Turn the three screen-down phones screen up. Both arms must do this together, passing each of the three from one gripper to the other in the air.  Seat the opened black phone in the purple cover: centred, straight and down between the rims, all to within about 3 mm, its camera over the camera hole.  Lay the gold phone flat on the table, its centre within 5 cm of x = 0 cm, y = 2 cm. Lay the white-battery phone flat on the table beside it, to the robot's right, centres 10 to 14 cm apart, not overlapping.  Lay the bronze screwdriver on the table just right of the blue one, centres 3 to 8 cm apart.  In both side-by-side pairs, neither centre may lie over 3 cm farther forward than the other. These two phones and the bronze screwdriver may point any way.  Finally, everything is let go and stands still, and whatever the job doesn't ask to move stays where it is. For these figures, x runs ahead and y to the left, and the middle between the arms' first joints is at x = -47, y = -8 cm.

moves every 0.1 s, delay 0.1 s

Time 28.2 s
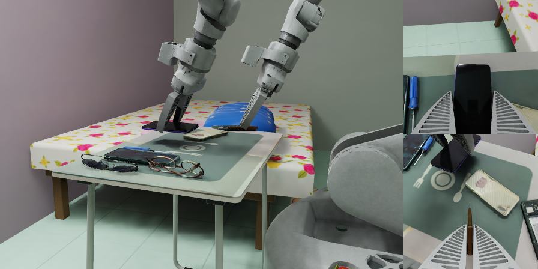C513 R528550506456590500499500600009e597427570 L475548494463588529543489590073e527437395

R494494499e490485494 L503485471514499494490
R492493499 L501492472509499495490
R493494499 L502493470509499494490
R494495499 L505488470513500493490
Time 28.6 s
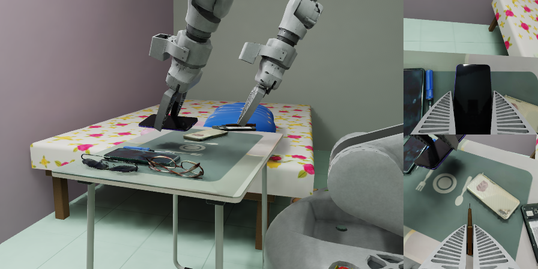C513 R527548505456590500499499600009e594423568 L476543485469585542541472587073e531434378

R495495499e493488494 L501493471509499495490
R495496499e491486493 L502493471509499495490
R492492498 L506488471513500493490
R493494499 L502492472509499495490
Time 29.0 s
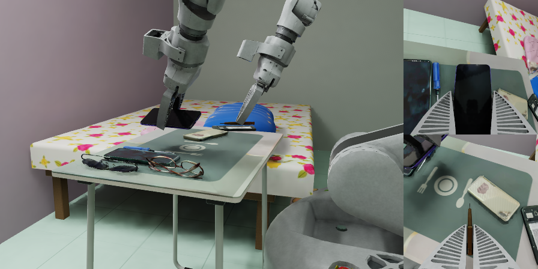C513 R525547504456590500499499600009e592420567 L478539476477579556538454580073e537431365

R492497498 L501493470509498495490
R491499496 L504489469513499493490
R494500497e491491491 L500494471509499495490
R495501496e490491491 L500494470509499495490
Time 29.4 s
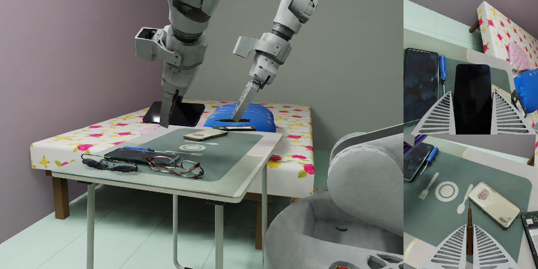C513 R523546503457590500499500600009e590418565 L480535464483571569532438571073e544428356

R489497496 L504489469513500493490
R491498497 L501495473508499495490
R492499497 L502497477506499495490
R491499496 L505493478509500494490
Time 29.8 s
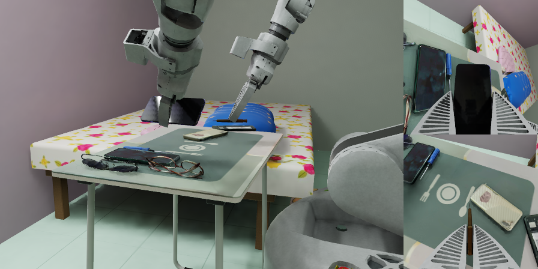C513 R520545502456590500499499600009e588416563 L481531456488562578527427562073e547428353

R490500495e491495491 L503495475508499495490e506507496
R491501495e491495490 L503497479507499496490e505507497
R488498495 L507503482505500495490
R488498495 L504502485504500496490
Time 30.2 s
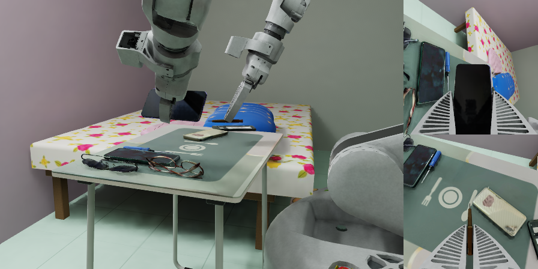C513 R515544500456590500499499600009e585415560 L483529448491552585522418553073e548430352

R490499495 L501498491503500498490
R491501495 L503500492502500498490
R491502494 L502499494502500498490
R491502494 L502500494502500498490
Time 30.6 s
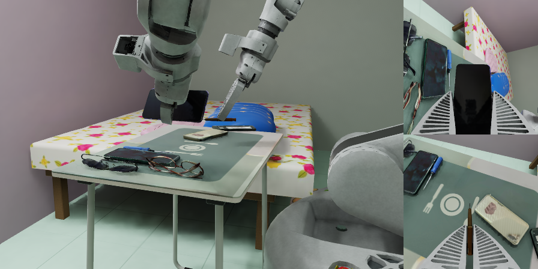C513 R511543498456590500499499600009e583415558 L483527445492549587520415549073e548430352

R491501494 L502500496
R491501494 L502501497501500499490
R491502494 L501501498
R491502494 L501502498
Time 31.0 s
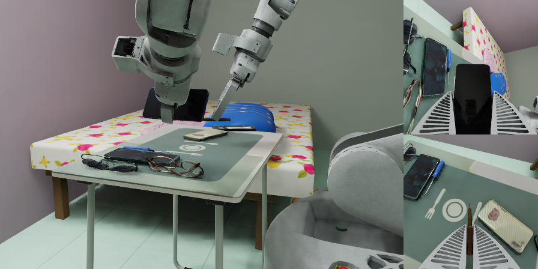C513 R507543496456590500499499600009e581416555 L483527444493547588519414548073e548431352

R491502494500501499492e493499491
R491502494e493499491
R481502489
R471503485
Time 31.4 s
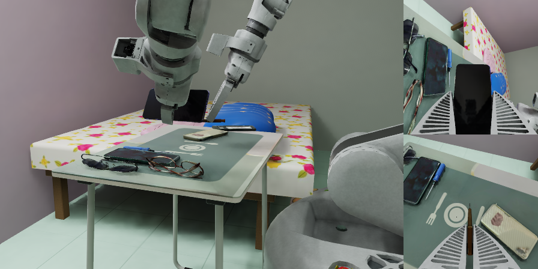C513 R503543494456590501500499600009e578417551 L483527443493547588519414548073e548431352

R468506483
R482506489
R483507489
R476509485
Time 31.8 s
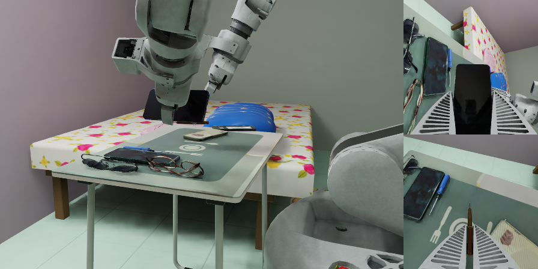C513 R492544490456590501500499600009e574421544 L483527443493547588519414548073e548431352

R471510483499501500492
R472512482e492527476
R474511483e493528475
R485510490
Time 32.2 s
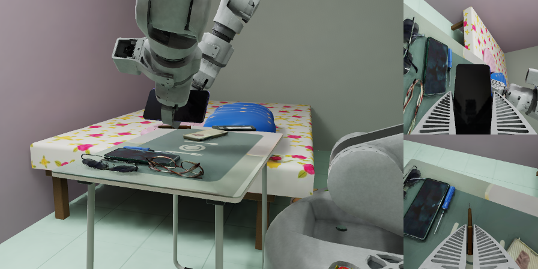C513 R480547484455589501501500600009e570428535 L483527443493547588519414548073e548431352

R489511491
R488512491
R492510493
R496511495
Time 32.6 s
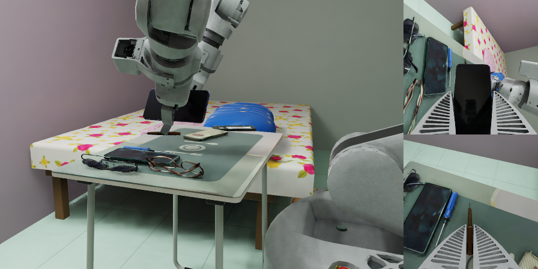C513 R474551481456590501502500600009e569434528 L483527443493547588519414548073e548431352

R497512497
R499511498
R501510499
R501509499
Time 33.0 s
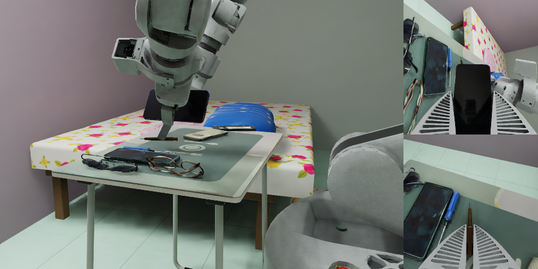C513 R473554480456590501501500600009e569437526 L483527443493547588519414548073e548431352

R501508500
R501508500 Le503505499
R501508500e503512499 Le503505499
R501506500e503511500 L504507498
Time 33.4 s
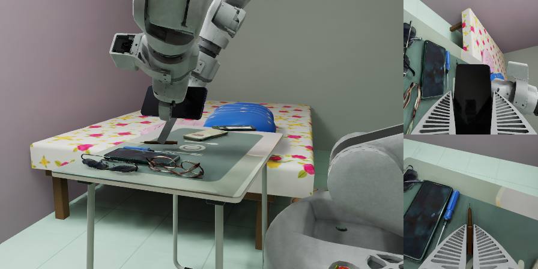C513 R473556479455590501501500600009e569439525 L483526444493547588519414547073e548431352

R503508503
R502506503 L496495501
R501504501 L498497501
R500502501
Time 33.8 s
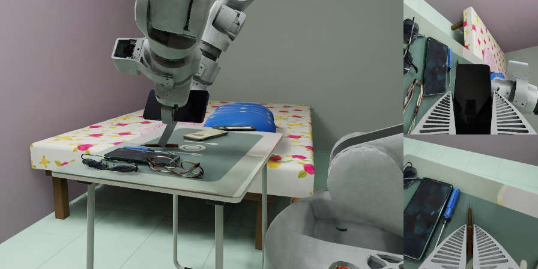C513 R473558479456590501501500600009e570442525 L483527443493547588518414548073e549432352

R500502501
hold
hold
hold
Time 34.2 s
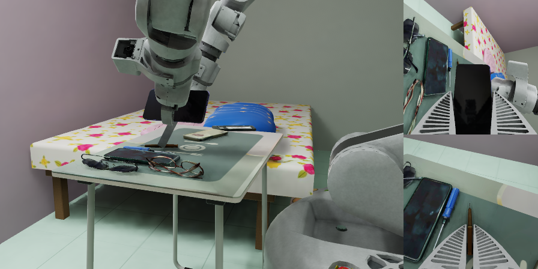C513 R473558480456590501501500600009e570442525 L483527443493547588518414548073e549432352

hold
R500502500
R500503500
R500502500500500500522
R500501500500500500522
R500500501500500500518
